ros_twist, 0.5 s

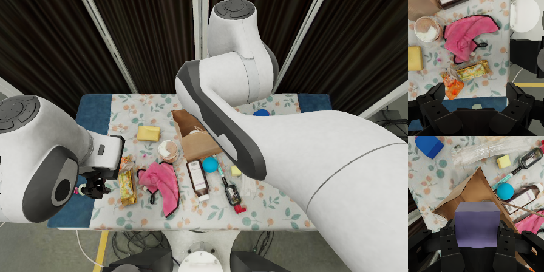R 540 -45 298, 0 2 -100, -97 26 0, 45. L 325 247 298, -2 0 -100, -100 0 2, 85. Camera 198 -21 880, 39 3 -92, 4 -100 -1

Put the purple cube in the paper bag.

right_twist: {linear: {x: -0.001, y: -0.001, z: -0.003}, angular: {x: 0.00, y: 0.00, z: 0.00}}
right_gripper: {position: 0.005}
left_twist: {linear: {x: 0.000, y: 0.000, z: 0.000}, angular: {x: 0.00, y: 0.00, z: 0.00}}
left_gripper: {position: 0.085}
